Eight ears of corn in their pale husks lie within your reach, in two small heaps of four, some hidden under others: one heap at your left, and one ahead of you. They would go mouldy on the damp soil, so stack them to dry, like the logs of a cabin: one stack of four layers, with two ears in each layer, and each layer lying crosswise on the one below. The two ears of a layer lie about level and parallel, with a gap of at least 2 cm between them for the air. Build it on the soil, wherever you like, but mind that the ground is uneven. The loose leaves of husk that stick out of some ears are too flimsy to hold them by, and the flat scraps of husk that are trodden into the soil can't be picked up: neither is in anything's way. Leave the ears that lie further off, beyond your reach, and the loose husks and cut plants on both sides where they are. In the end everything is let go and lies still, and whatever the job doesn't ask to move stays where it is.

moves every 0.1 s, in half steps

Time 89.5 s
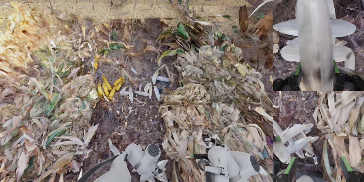C552 R605744295464590526593536504091e551649193 L530782293503600501416503446064e453650231

L601540512496516506490
L561554513496510506490
L531540512498504504490
L517520513
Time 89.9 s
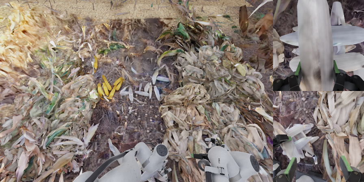C552 R605744295464590526593536504091e551649193 L539790293500600499413499451064e462654238

L513500513
L513488511
L511486511
L509486510
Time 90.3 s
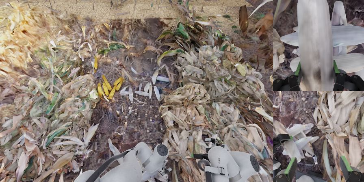C552 R605744295464590526593536504091e551649193 L540790294500600499413500451064e463655239

L506488508
L502492504
L500496500
L496498498
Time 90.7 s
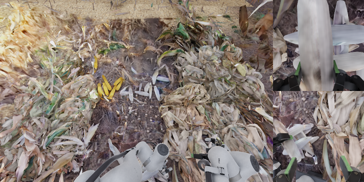C552 R605744295464590526593536504091e551649193 L541789295501600500413501451064e463655239

L496500498
L496500498
L496500498
L496500496
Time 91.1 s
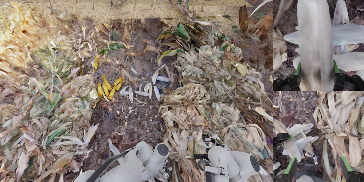C552 R605744295464590526593536504091e551649193 L541789295501600500413501451064e463655239

L496500496
L498498498
hold
hold
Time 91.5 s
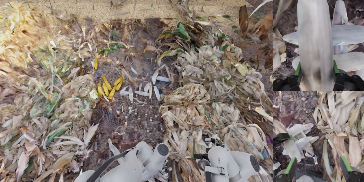C552 R605744295464590526593536504091e551649193 L541789295500600500413500451064e463655239

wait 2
L498512502
L496526502
L496538502
L498548502
L500548502
L506544504
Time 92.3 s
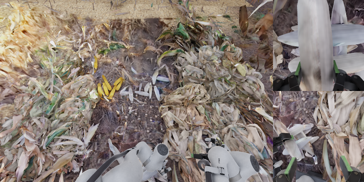C552 R605744295464590526593536504091e551649193 L539793295498600499413498451064e465656241

L508532504
L508524504
L508516504
L508514506
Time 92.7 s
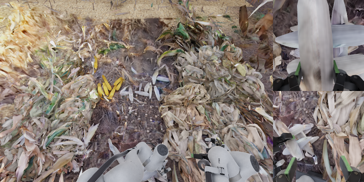C552 R605744295464590526593536504091e551649193 L539795295498600498413498451064e466656242

L508514506502500496527
L508514504502500496527
L506512504502500496527
L502512500500500498520
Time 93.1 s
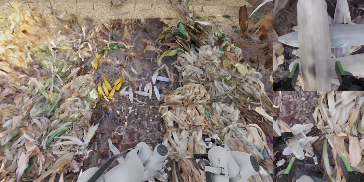C552 R605744295464590526593536504091e551649193 L541795296500600500413500451085e466657242

L500512498500500500509
L496512496
L496508496
L498504498
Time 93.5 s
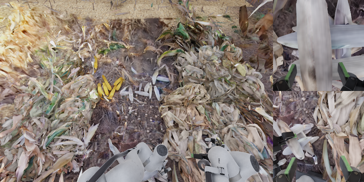C552 R605744295464590526593536504091e551649193 L540797295500600499413500451090e467657243

hold
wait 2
L500478500
L500458500
L500438500
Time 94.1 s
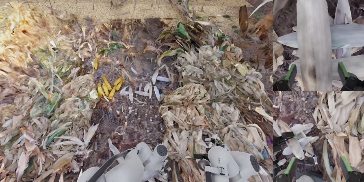C552 R605744295464590526593536504091e551649193 L541796296501600500413501451090e466657242

L498420498
L488400497
L482388495
L438396501496496504500
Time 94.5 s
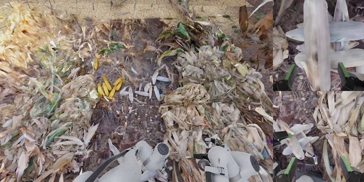C552 R605744295464590526593536504091e551649193 L540784297501600502413502451090e461653237

L394410508498494504500
L351460514498494504500
L323504516498494504500
L314546512498496504500
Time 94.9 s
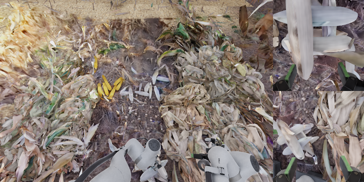C552 R605744295464590526593536504091e551649193 L522779302498600502416500446090e451650231

L322570512502496502500
L330582514504496502500
L337584515
L341584517504498502500
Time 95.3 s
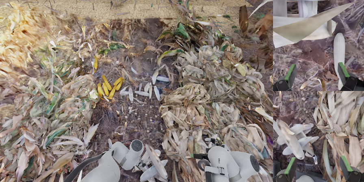C552 R605744295464590526593536504091e551649193 L496792305497600504418499443090e447649232

L343586523504498502500
L347594525504496502500
L351602526502496502500
L365604528502496502500
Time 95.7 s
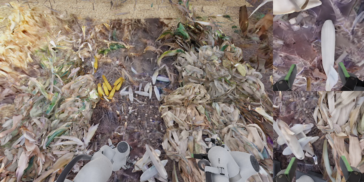C552 R605744295464590526593536504091e551649193 L473805308496600506421500439090e446651240

L379604527
L411592523500500502500
L437582520
L465554516
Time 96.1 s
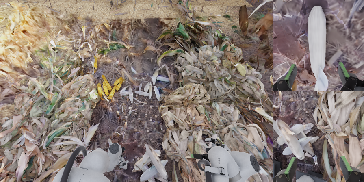C552 R605744295464590526593536504091e551649193 L459818309495600507422501437090e449656252

L483532517
L491514519
L493504518
L493502514
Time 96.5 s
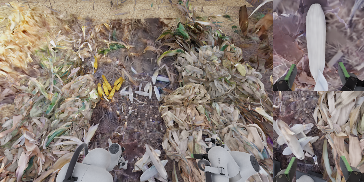C552 R605744295464590526593536504091e551649193 L459820310495600507422500438090e450658256

L493502512
L493502510
L494504506
L498504502
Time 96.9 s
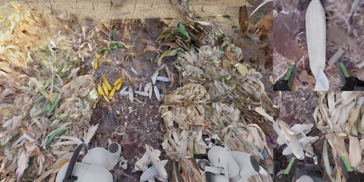C552 R605744295464590526593536504091e551649193 L458820312495600507421500439090e450658256

hold
L504502498
L504500498
hold
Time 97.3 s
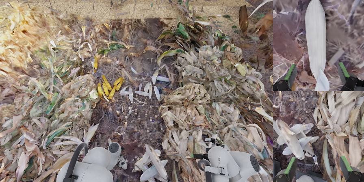C552 R605744295464590526593536504091e551649193 L458821312495600507421500439090e450659257

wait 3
L498522500
L498544502
L498576504
L498602508
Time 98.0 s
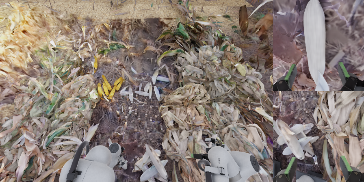C552 R605744295464590526593536504091e551649193 L457825311495600506420499439090e452662262

L499610510
L499608512
L499588514
L501568514
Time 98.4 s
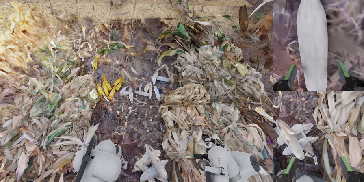C552 R605744295464590526593536504091e551649193 L457839311494600505420499440090e456673273

L501540514
L503520512
L503506510
L502500508504496500500
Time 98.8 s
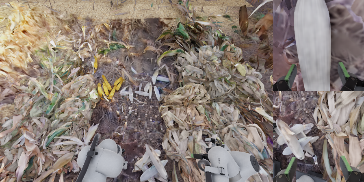C552 R605744295464590526593536504091e551649193 L457843312494600505420498440090e458677277

L502498506
L500498504
hold
hold
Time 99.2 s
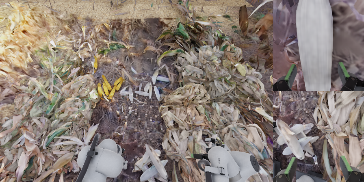C552 R605744295464590526593536504091e551649193 L457843313494600506421499439090e458677277

hold
L502500496
hold
hold
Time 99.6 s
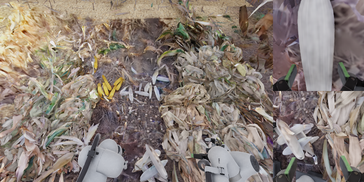C552 R605744295464590526593536504091e551649193 L457843313495600506421500439090e458677277

L496498498
L496498498
L494498500
hold
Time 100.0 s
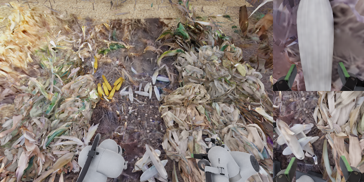C552 R605744295464590526593536504091e551649193 L457843313494600506421499439090e459677277

hold
hold
hold
hold
L502498500500500500460
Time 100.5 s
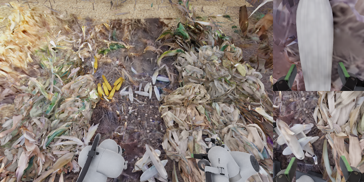C552 R605744295464590526593536504091e551649193 L457843313494600507421499439088e459677277

L500500500500500500460
L500500500500500500460
L500500500500500500460
L500500500500500500460
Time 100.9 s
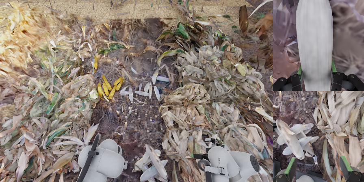C552 R605744295464590526593536504091e551649193 L457843313494600507421499439056e459677277

L500500500500500500460
L500500500500500500460
L500500500500500500460
L500480500
L502462498
L502436498
